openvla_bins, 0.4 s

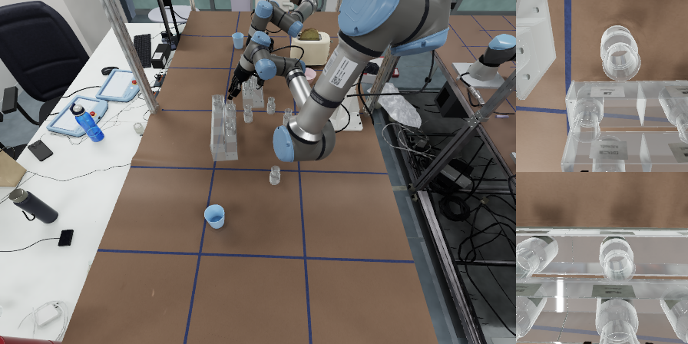R -67 -581 1447, -33 57 76, 6 81 -58, 52. L -134 -379 1287, -49 52 70, 3 81 -58, 51. Camera 1000, -1 -58 -82

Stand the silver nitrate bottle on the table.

128 128 127 128 128 129 36 165 137 138 129 132 133 168
